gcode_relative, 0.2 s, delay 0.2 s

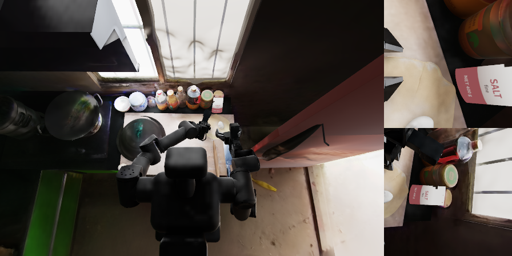R 359 -227 260, 80 12 -58, 14 -99 0, 107. L 451 -118 37, 50 -19 -85, -34 -94 0, 33. Camera -3 -21 1403, 30 0 -95, 1 -100 0

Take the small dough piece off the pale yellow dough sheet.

T2 G91 G1 X3.0 Y0.6 Z-1.1 A0.4 B-0.3 C-0.1 S32.0
